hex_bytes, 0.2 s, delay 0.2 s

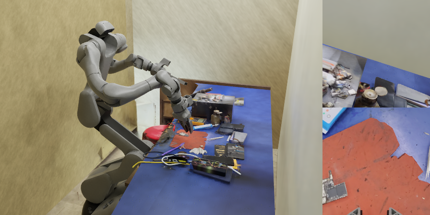R 162 756 1681, 33 89 32, 71 -2 -70, 24. L 153 560 1997, 88 37 -29, -19 -30 -94, 119. Camera 825, 0 34 94, 100 0 0

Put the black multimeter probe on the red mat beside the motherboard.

74275779E8387CC786C38800800800800800800023
